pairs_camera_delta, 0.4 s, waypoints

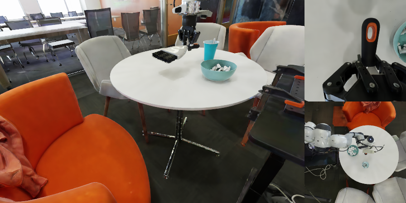R 197 -302 838, 6 81 58, 59 44 -68, 36. Camera 359, -6 -83 -56

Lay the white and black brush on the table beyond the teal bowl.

position x=-17 y=+8 z=+54 rotation rx=-1.8 ry=-7.2 rz=-4.7 grip=-36
